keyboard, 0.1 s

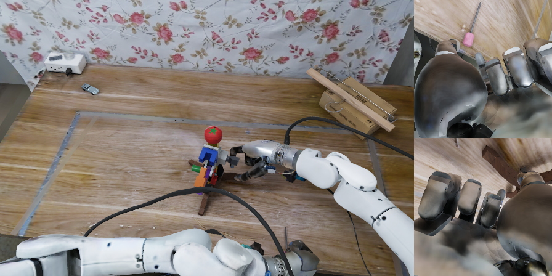R 84 828 495, -69 71 -16, 22 -1 -98, 30, tips 30 -138 245, 30 -178 245, 29 -143 144, 51 -138 138, 63 -148 117. L 202 851 241, 7 77 63, 99 0 -10, 36, tips -45 147 230, -43 192 230, -14 157 133, 6 159 130, 23 168 117. Camera 891, 0 80 60, 100 0 0

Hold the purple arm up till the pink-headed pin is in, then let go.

R> z2 L> d4 f5 w5 z3
